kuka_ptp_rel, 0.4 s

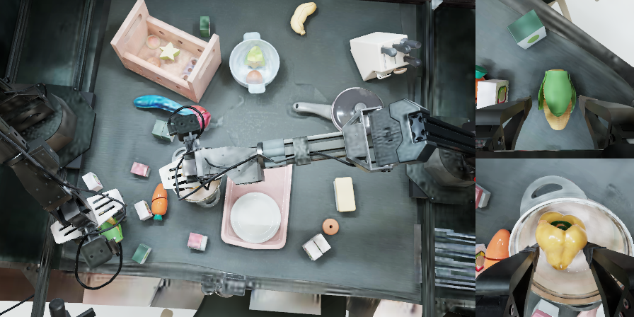R joints 10 46 -33 -6 65 81, -90 119 40, 6 21 -98, 37 -91 -17, 46. L joints -51 -7 54 -1 27 3, -215 296 26, -21 -15 -97, -58 81 0, 61. Camera -229 14 939, 21 1 -98, 8 -100 1

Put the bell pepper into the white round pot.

R: PTP_REL {A1 0.05, A2 -0.03, A3 0.09, A4 -0.02, A5 -0.03, A6 0.07}
R: GRIP(39.4)
L: GRIP(62.5)
